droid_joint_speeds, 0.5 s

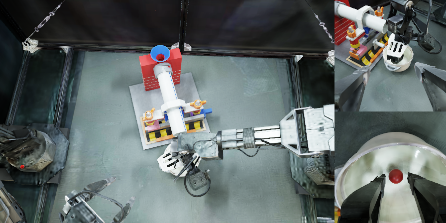R joints -1 28 1 1 59 -120, 4 -9 21, 0 0 -100, -49 87 0, 28. L joints -55 4 23 67 94 -123, -122 139 233, 72 -62 -31, -64 -77 3, 59. Camera -180 24 943, 36 2 -93, 5 -100 0

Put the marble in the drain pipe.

[0.00, 0.00, 0.00, 0.00, 0.00, -0.01, 0.88, 0.00, 0.00, 0.00, 0.00, 0.00, 0.00, 0.00]
